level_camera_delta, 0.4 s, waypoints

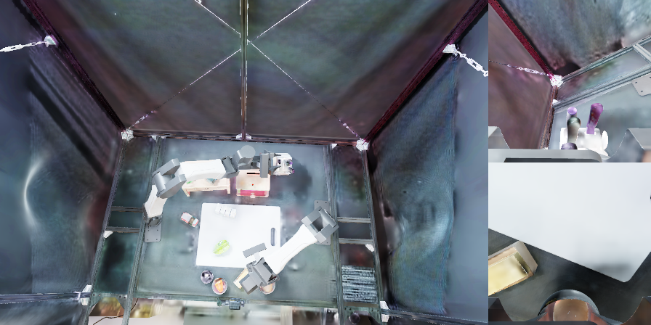R 91 1304 15, 2 100 2, 93 -2 37, 52. L 150 1188 508, 97 22 11, -2 52 -85, 44. Camera 1345, 0 92 39, 100 0 0

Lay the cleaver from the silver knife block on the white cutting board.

R520440510499500502511 L499503500499500501501
